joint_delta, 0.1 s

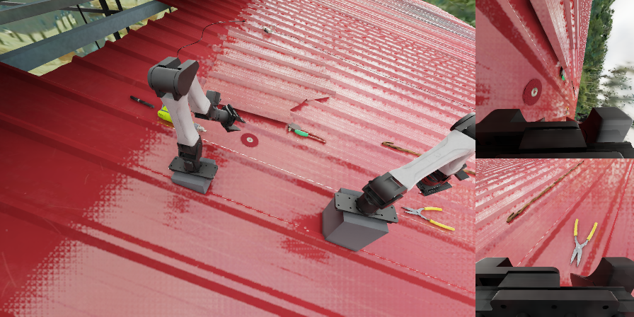R joints -53 139 59 31 -6 11, 292 -671 -61, 48 -46 -75, -82 -53 -21, 64. L joints -2 86 20 26 31 -56, 289 200 120, 64 -54 -55, 29 -50 82, 46. Camera -421 19 717, 63 18 -75, 27 -96 0

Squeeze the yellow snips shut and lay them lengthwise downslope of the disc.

R455656670473531559499 L500500501499500499499
